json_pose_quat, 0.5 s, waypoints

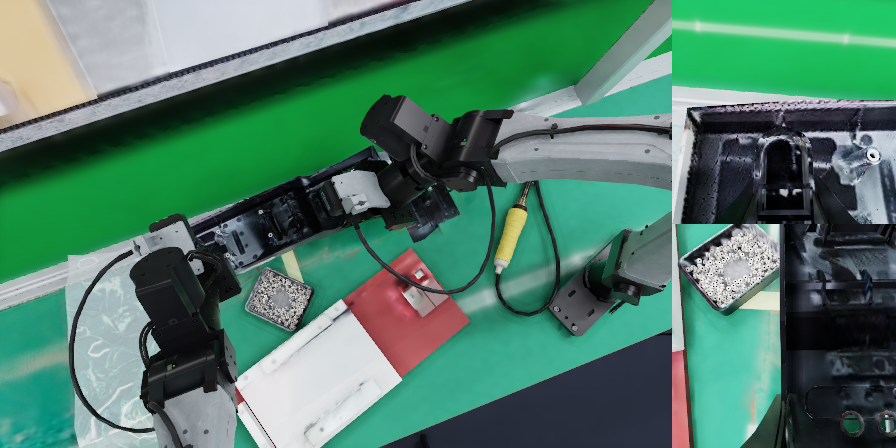R 327 -47 90, 16 67 -73, 96 -27 -3, 3. L 428 159 104, 66 -22 -72, -26 -96 5, 24. Camera 206 82 760, 19 -16 -97, -65 -76 0
{"right": {"position": [0.327, -0.047, 0.090], "rotation": [0.235, -0.743, -0.557, -0.286], "gripper": 0.003}, "left": {"position": [0.428, 0.159, 0.104], "rotation": [0.072, 0.921, -0.114, 0.364], "gripper": 0.024}}

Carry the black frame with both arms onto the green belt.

{"right": {"position": [0.401, -0.052, 0.077], "rotation": [0.218, -0.761, -0.538, -0.289], "gripper": 0.000}, "left": {"position": [0.512, 0.146, 0.084], "rotation": [0.106, 0.918, -0.141, 0.356], "gripper": 0.000}}
